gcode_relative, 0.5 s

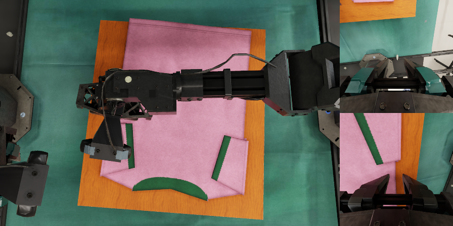R -3 132 113, 3 19 -98, 14 97 19, 31. L -145 295 223, 1 0 -100, -99 13 -1, 36. Camera -142 -4 782, 19 2 -98, 1 -100 -2

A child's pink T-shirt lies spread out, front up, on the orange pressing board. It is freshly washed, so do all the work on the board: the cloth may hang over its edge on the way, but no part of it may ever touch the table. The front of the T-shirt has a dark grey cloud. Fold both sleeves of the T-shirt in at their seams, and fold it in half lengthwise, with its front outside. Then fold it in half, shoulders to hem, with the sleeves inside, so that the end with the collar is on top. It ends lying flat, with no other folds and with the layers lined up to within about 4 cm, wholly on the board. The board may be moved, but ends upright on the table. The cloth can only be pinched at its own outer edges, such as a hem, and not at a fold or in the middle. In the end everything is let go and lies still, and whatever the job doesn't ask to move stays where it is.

T1 G91 G1 X-0.5 Y-0.2 Z7.5 A0.1 B0.1 C-0.1 S0.0
T2 G91 G1 X0.0 Y0.0 Z0.0 A0.0 B0.0 C0.0 S37.5
